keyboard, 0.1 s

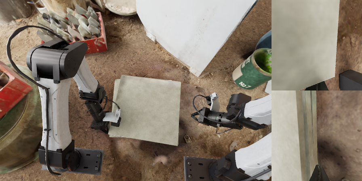R 254 665 146, -51 81 30, 81 56 -14, 0. L -168 722 82, 24 78 -58, -11 -58 -81, 0. Camera 776, -3 92 39, 100 3 0

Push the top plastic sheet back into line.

R> d2 f2 w13 i5 q4 l2 L> a3 f1 e1 j1
